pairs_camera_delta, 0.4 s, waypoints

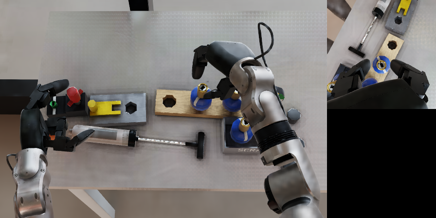R 80 -49 832, -43 53 73, -40 -84 37, 37, tips -13 59 129, -14 105 127, -47 42 59. L -164 -6 778, 87 -45 18, -49 -80 35, 96, tips 17 29 123, 16 142 132, 45 42 56. Camera 865, -3 -39 -92

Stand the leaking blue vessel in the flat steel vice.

R: position x=+0 y=+11 z=+26 rotation rx=+0.4 ry=+0.0 rz=-0.1 grip=+5 index index_x=+0 index_y=+0 index_z=+0 | L: position x=+0 y=+0 z=+0
